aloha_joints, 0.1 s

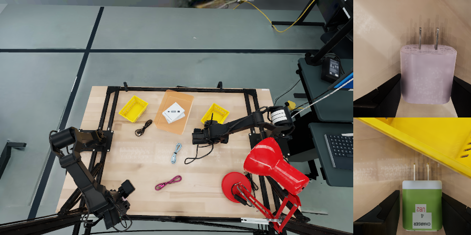R joints 3 108 60 -46 23 100, 52 -162 23, 40 -5 -91, -12 -99 0, 32. L joints -61 110 66 -47 0 -13, -286 300 22, 0 0 -100, -67 74 0, 42. Camera -262 14 928, 42 1 -91, 2 -100 0
[-1.057, 1.915, 1.155, -0.814, -0.003, -0.233, 0.53, 0.058, 1.877, 1.040, -0.810, 0.409, 1.754, 0.40]

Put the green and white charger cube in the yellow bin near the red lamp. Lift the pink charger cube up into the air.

[-1.057, 1.914, 1.154, -0.813, -0.003, -0.233, 0.38, 0.058, 1.877, 1.038, -0.806, 0.409, 1.754, 0.26]
